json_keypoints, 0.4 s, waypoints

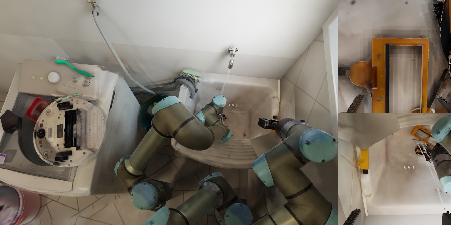R 378 -272 613, 49 1 -87, 0 100 1, 88. L 521 -72 36, -11 0 -99, 87 -48 -9, 77. Camera 72 6 1391, 33 16 -93, 20 -97 -10
{"right": {"points": [318.8, -272.5, 718.0, 377.5, -325.6, 613.0, 377.6, -218.0, 613.8]}, "left": {"points": [534.0, -71.9, 155.1, 563.6, -95.8, 31.3, 478.6, -49.0, 40.2]}}

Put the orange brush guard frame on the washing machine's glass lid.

{"left": {"points": [533.8, -72.0, 150.8, 563.3, -95.9, 27.0, 478.3, -48.9, 36.1]}}
